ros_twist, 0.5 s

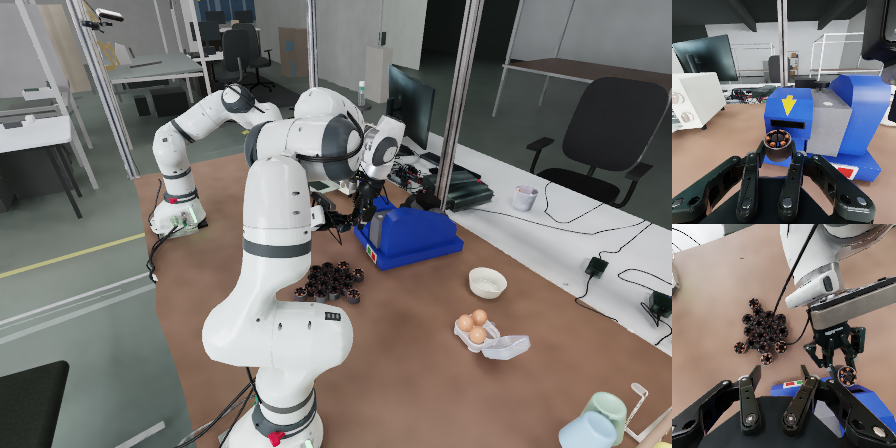R 451 -113 203, -28 9 -96, 32 95 0, 68. L 512 18 116, 95 1 -30, 1 -100 1, 43. Camera -126 -927 853, 43 71 -55, 86 -52 0

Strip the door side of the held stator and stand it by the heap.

right_twist: {linear: {x: 0.000, y: 0.000, z: 0.000}, angular: {x: 0.00, y: 0.00, z: 0.00}}
right_gripper: {position: 0.068}
left_twist: {linear: {x: 0.002, y: -0.001, z: 0.001}, angular: {x: 0.00, y: -0.01, z: 0.01}}
left_gripper: {position: 0.003}
